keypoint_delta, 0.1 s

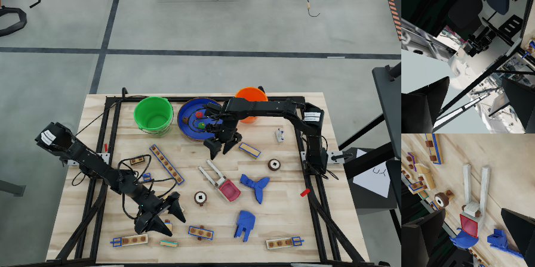R 61 917 338, -26 78 -56, 65 58 50, 77. L -87 786 56, 78 -1 -63, 46 69 56, 72. Camera 1021, -1 90 43, 100 2 0

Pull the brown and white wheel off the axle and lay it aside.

R500500500497498498503503502 L512503502492521500509507506
